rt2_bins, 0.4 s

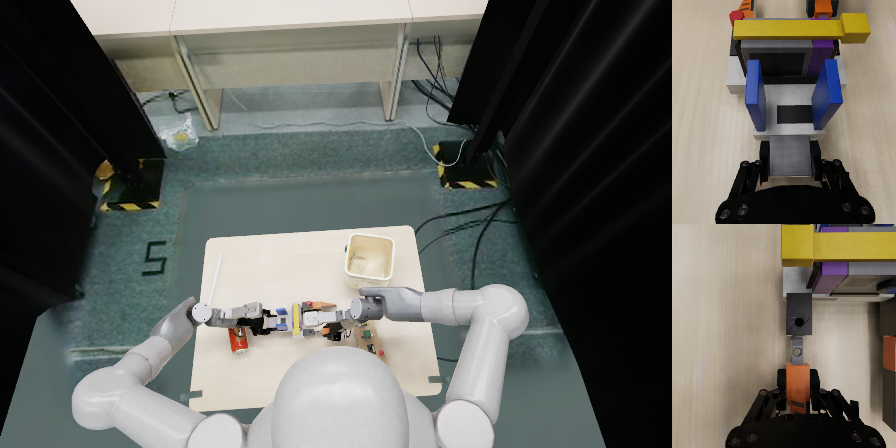R 310 27 32, -3 49 -87, 100 3 -2, 20. L 351 213 27, 2 -77 -64, -100 -2 1, 36. Camera 48 -8 1299, 46 -1 -89, -6 -100 -2

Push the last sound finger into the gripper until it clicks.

0 128 134 128 128 128 128 255 128 128 128 128 128 128 255
